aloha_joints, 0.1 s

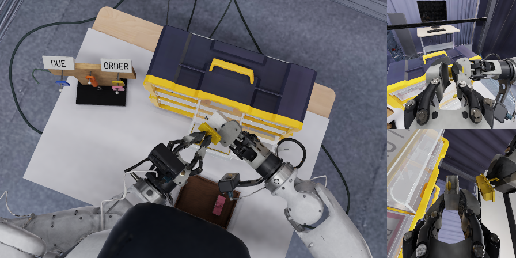R joints -49 -34 19 -106 -158 23 -5, 384 -19 346, 38 93 0, -43 17 89, 24. L joints 94 -60 -36 -131 89 37 -8, 336 16 410, 92 -39 5, -39 -92 -1, 3. Camera 204 -8 1376, 14 5 -99, 36 -93 0
[1.633, -1.050, -0.626, -2.284, 1.562, 0.643, -0.132, 0.02, -0.856, -0.594, 0.336, -1.852, -2.762, 0.410, -0.084, 0.20]

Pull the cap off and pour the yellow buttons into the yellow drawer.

[1.633, -1.050, -0.626, -2.284, 1.562, 0.643, -0.132, 0.00, -0.846, -0.595, 0.326, -1.843, -2.960, 0.428, -0.003, 0.00]
